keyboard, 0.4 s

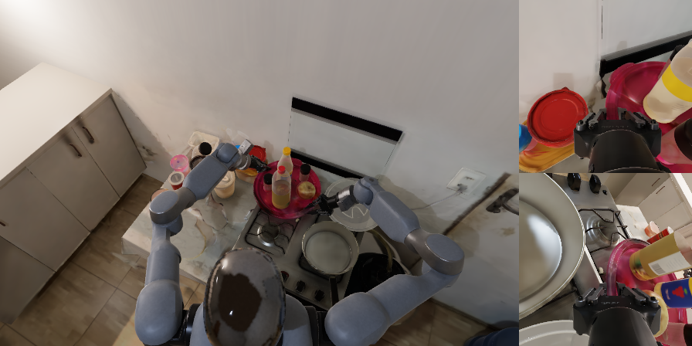R 175 1214 641, -68 72 12, -45 -55 71, 20. L 15 1212 873, 57 75 35, 59 -7 -80, 23. Camera 1422, -2 82 57, 100 2 0

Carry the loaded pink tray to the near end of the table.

R> r15 x20 L> r17 s1 i1 x23
